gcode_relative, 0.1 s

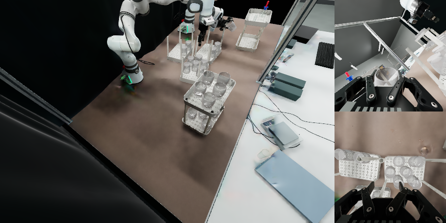R 423 -61 236, -1 1 -100, 14 -99 -1, 80. L 513 423 215, 75 -60 28, -30 -68 -67, 68. Camera 854 -1148 861, -37 44 -82, 83 56 -7

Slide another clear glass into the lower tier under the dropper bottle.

T1 G91 G1 X0.4 Y-0.5 Z-10.6 A-0.3 B-0.1 C-0.1 S79.5
T2 G91 G1 X9.5 Y20.1 Z-15.6 A-3.4 B5.1 C4.4 S28.4
